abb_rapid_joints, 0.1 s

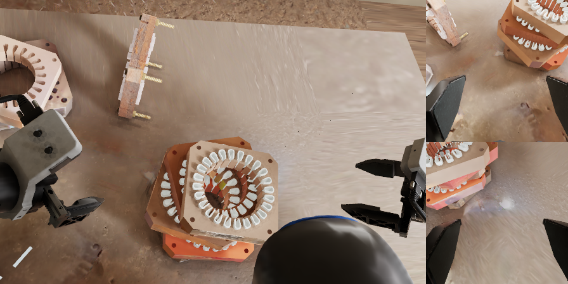R joints 13 -78 -49 -22 62 47 62, 225 -204 132, 45 69 -57, 81 -58 -7, 73. L joints -99 117 -70 -16 -77 37 -59, 238 177 160, 36 -72 -59, -88 -48 4, 74. Camera 2 199 706, 44 -30 -85, -13 -96 26
T_ROB_R: MoveAbsJ [13.4,-77.8,-48.6,-21.7,62.2,47.2,61.6], vmax, fine, tool0;
T_ROB_R: g_MoveTo 73.4;
T_ROB_L: MoveAbsJ [-98.7,117.1,-69.7,-16.0,-76.6,36.7,-59.4], vmax, fine, tool0;
T_ROB_L: g_MoveTo 73.5;

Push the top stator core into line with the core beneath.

T_ROB_R: MoveAbsJ [9.2,-80.1,-39.6,-21.6,61.9,39.6,63.4], vmax, fine, tool0;
T_ROB_R: g_MoveTo 72.8;
T_ROB_L: MoveAbsJ [-96.7,111.2,-73.1,-16.3,-75.9,27.6,-59.4], vmax, fine, tool0;
T_ROB_L: g_MoveTo 72.8;
